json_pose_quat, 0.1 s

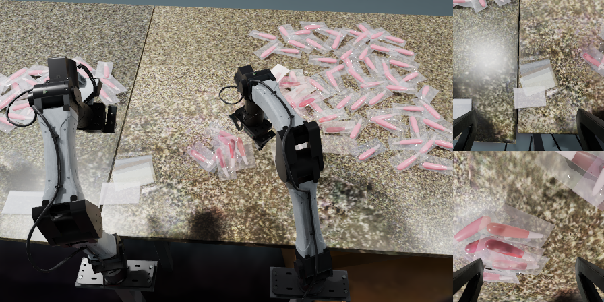R 405 -90 113, 3 4 -100, -74 -67 -5, 90. L 278 312 305, 46 1 -89, 2 -100 0, 98. Camera -357 -56 1102, 58 3 -81, 5 -100 0
{"right": {"position": [0.405, -0.090, 0.113], "rotation": [0.025, -0.913, 0.406, -0.007], "gripper": 0.090}, "left": {"position": [0.278, 0.312, 0.305], "rotation": [0.005, -0.972, -0.011, -0.234], "gripper": 0.098}}

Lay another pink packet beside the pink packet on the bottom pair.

{"right": {"position": [0.412, -0.055, 0.119], "rotation": [0.037, -0.942, 0.333, -0.026]}, "left": {"rotation": [0.005, -0.972, -0.011, -0.235]}}
